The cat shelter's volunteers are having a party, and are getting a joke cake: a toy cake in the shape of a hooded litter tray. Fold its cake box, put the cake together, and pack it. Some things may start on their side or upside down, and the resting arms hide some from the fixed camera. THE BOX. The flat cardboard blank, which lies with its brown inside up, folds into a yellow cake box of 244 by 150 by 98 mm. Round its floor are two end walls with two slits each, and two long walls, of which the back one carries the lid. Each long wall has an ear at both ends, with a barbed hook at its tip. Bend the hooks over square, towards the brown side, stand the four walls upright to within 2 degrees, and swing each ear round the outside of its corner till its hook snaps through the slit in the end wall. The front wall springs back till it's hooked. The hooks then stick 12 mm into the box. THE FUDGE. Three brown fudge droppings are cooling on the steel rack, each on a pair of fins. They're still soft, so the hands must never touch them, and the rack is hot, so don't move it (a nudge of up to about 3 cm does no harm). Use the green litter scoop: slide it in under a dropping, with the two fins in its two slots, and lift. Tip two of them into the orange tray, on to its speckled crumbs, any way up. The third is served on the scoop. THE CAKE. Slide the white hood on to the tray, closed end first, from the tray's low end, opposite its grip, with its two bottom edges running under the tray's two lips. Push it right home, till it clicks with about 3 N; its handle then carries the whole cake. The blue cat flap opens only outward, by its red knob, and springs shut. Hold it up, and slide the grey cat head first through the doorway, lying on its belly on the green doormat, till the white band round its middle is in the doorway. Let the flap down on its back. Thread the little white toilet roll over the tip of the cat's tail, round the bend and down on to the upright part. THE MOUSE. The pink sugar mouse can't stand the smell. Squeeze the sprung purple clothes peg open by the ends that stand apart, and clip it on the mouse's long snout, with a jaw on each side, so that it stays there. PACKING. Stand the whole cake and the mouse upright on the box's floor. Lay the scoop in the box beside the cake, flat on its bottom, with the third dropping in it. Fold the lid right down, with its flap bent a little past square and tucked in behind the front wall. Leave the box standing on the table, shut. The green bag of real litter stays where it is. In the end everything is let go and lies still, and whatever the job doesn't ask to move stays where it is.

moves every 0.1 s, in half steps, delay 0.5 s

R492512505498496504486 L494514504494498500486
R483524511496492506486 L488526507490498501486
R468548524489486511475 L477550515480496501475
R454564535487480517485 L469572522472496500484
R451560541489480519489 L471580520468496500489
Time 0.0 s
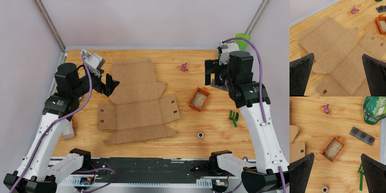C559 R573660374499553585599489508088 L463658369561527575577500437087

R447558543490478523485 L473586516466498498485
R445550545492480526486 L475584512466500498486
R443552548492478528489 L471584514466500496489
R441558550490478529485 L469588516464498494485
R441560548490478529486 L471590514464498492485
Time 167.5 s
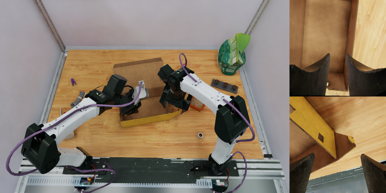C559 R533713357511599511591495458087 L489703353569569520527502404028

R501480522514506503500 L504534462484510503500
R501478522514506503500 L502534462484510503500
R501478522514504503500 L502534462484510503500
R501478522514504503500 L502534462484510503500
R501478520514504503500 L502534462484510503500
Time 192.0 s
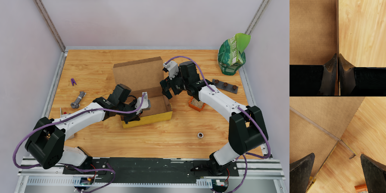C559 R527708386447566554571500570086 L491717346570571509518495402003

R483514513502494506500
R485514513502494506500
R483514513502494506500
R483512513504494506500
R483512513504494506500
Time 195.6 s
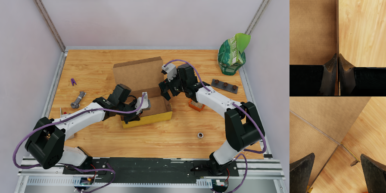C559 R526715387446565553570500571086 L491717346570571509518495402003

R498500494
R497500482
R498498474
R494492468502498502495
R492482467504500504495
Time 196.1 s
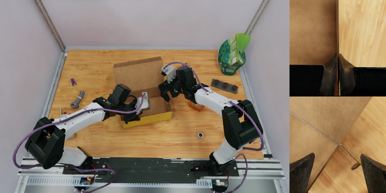C559 R526717388446565554570500571086 L491717346570571509518495402003

R490480469504500502495
R488482471502498502490
R488482475502500504495
R488482475502500504492
R487482477
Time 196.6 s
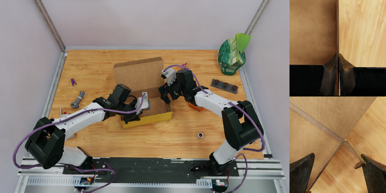C559 R526720385446565553570500571085 L491717346570571509518495402002

R489482481
R491484485502504504500
R493484488502504506500
R495482490502502506500
R495482492
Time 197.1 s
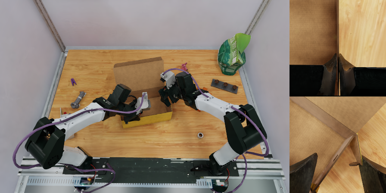C559 R525720381446565553569499572075 L491717346570571509518495402002

R496484494
R496484494
R496484494
R496482494
R496484494
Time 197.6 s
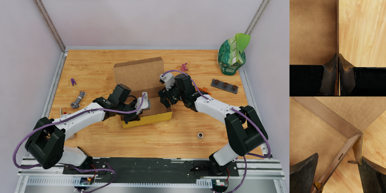C559 R524720379446565553569499572073 L491717346570571509518495402002

R496484494
R496488494
R496490496
R496490496
R496488496
R496490494
R496490494
R496490496
R496490496
R496490496
R496488494
R496490494
R496490496
R496490496
R496492496
R496492496
R496492496
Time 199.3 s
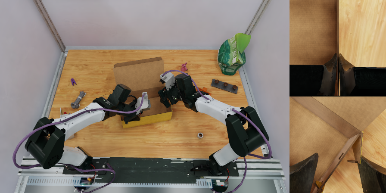C559 R524719379445564554570499572073 L491717346570571509518495402002

R496492496
R496492496
R496492496
R496494498
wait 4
R498502498498502500493
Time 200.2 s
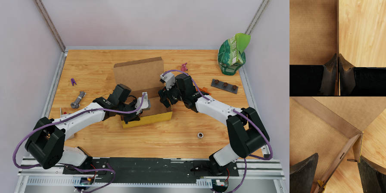C559 R523718379445564554570500572073 L491717346570571509518495402002

R498502496498502500493
R498502496498502500491
R498502496498502498495
R498502498500502498491
R498502498500502498494
R500502498498500500491
R500502500498500500494
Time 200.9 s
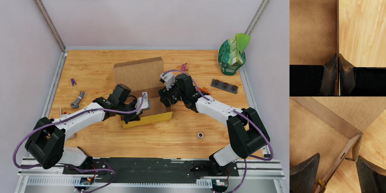C559 R523717379445563554570500571067 L491717346570571509518495402002

R500502500498500500490
R500502502498500500494
R502502502498500500490
R500502502498500500493
R500502504498500500489
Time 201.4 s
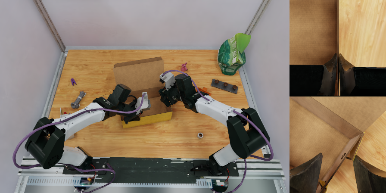C559 R523717378445564554570500571054 L491717346570571509518495402002

R498502504498498502493
R496500504498498502492
R494502502498496502495
R494502504
R496502504
